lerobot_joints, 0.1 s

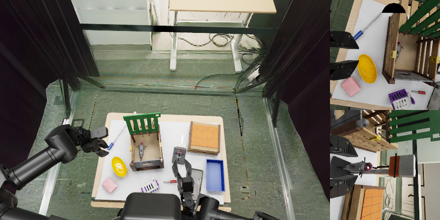R joints -4 -53 71 -122 -38 -10 -58, 354 -114 133, 90 17 -41, 16 -99 -4, 44. L joints -82 79 -90 -122 30 52 -53, 387 287 203, 7 -25 -97, -97 -26 0, 27. Camera 65 -44 1292, 47 2 -88, 4 -100 0
{"right_j1.pos": -3.8, "right_j2.pos": -52.5, "right_j3.pos": 70.5, "right_j4.pos": -122.0, "right_j5.pos": -37.6, "right_j6.pos": -9.8, "right_j7.pos": -57.7, "right_grip.pos": 41, "left_j1.pos": -81.8, "left_j2.pos": 78.9, "left_j3.pos": -89.8, "left_j4.pos": -122.2, "left_j5.pos": 30.1, "left_j6.pos": 51.9, "left_j7.pos": -53.5, "left_grip.pos": 25}

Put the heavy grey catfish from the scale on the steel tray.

{"right_j1.pos": -3.1, "right_j2.pos": -53.3, "right_j3.pos": 70.9, "right_j4.pos": -123.0, "right_j5.pos": -37.1, "right_j6.pos": -9.9, "right_j7.pos": -58.3, "right_grip.pos": 42, "left_j1.pos": -81.8, "left_j2.pos": 78.9, "left_j3.pos": -89.8, "left_j4.pos": -122.2, "left_j5.pos": 30.1, "left_j6.pos": 51.9, "left_j7.pos": -53.5, "left_grip.pos": 24}
